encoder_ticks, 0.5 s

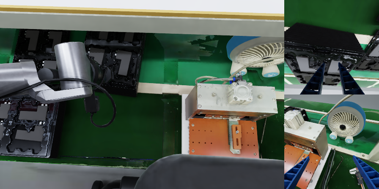R joints 35 -27 -54 -125 83 -71 38, 243 -412 265, 77 31 -57, 36 -93 -1, 101. L joints -77 66 -88 -113 -123 -60 6, 418 206 149, 32 1 -95, -12 99 -3, 31. Camera 143 38 882, 28 2 -96, 5 -100 0
2449,1743,1429,628,2988,1241,2484,101,1175,2794,1049,767,652,1366,2112,31

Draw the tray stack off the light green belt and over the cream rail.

2449,1743,1429,628,2988,1241,2484,101,1175,2751,1050,830,628,1411,2241,22
